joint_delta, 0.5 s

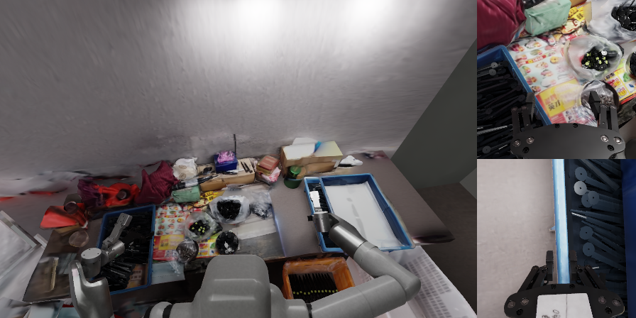R joints 87 72 -107 -101 106 34 -40, 496 -406 97, 55 -19 -81, 0 -97 23, 19. L joints 25 43 -54 -117 -18 58 -68, 357 426 238, 73 -33 -59, -37 -93 6, 70. Camera -93 -8 1206, 67 1 -74, -1 -100 -1

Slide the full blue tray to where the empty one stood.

R465501536462508499466498
